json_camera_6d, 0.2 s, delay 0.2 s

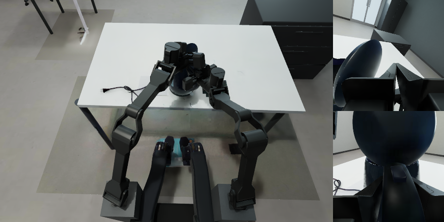R 121 -205 953, -52 -65 56, 85 -46 26, 32. L 125 -253 861, 65 -52 56, 73 23 -64, 0. Camera 900, -1 -53 -85
{"right": {"position": [0.121, -0.205, 0.953], "rotation": [-0.084, -0.610, -0.788, 0.848, -0.459, 0.265], "gripper": 0.032}, "left": {"position": [0.125, -0.253, 0.861], "rotation": [-0.203, -0.823, -0.531, 0.733, 0.232, -0.640], "gripper": 0.000}}

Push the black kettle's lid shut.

{"right": {"position": [0.121, -0.203, 0.956], "rotation": [-0.089, -0.623, -0.777, 0.849, -0.456, 0.268], "gripper": 0.000}, "left": {"position": [0.121, -0.257, 0.863], "rotation": [-0.204, -0.821, -0.532, 0.731, 0.234, -0.642], "gripper": 0.000}}
